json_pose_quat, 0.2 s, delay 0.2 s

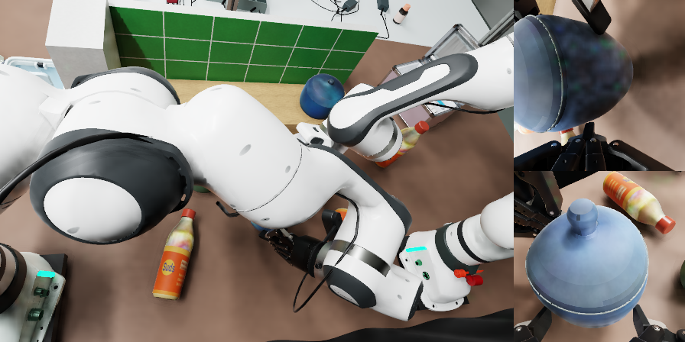R 161 -68 91, -43 47 -77, 73 68 0, 90. L 64 -11 104, 53 48 -70, -52 -47 -71, 0. Camera -121 199 815, 44 -25 -86, -10 -97 23
{"right": {"position": [0.161, -0.068, 0.091], "rotation": [0.313, -0.376, -0.861, -0.139], "gripper": 0.090}, "left": {"position": [0.064, -0.011, 0.104], "rotation": [0.353, -0.844, 0.372, -0.156], "gripper": 0.000}}

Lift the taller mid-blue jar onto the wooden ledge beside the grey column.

{"right": {"position": [0.152, -0.062, 0.121], "rotation": [0.323, -0.371, -0.860, -0.136]}, "left": {"position": [0.075, -0.015, 0.132], "rotation": [0.353, -0.842, 0.374, -0.163]}}
